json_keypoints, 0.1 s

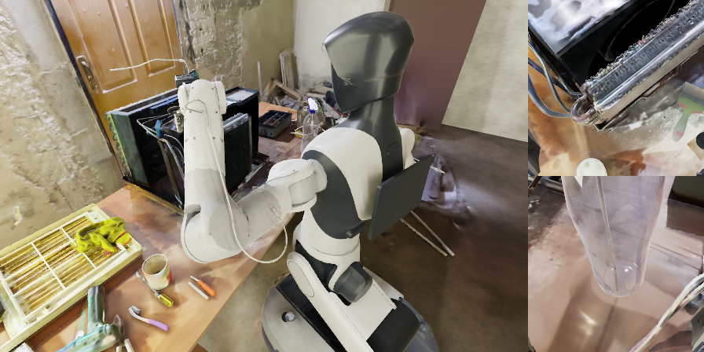R 403 -344 159, 68 67 -30, 71 -71 1, 126. L 357 338 419, 77 -23 -59, -29 -96 0, 126. Camera -408 651 809, 63 -48 -61, -60 -80 0
{"right": {"points": [322.0, -424.9, 195.1, 351.6, -292.5, 158.5, 455.0, -395.8, 160.4]}, "left": {"points": [264.4, 365.9, 489.3, 336.3, 267.7, 419.0, 378.3, 407.8, 418.5]}}

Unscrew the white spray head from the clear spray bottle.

{"right": {"points": [341.9, -413.7, 174.1, 365.9, -278.4, 145.0, 474.5, -376.3, 147.0]}}
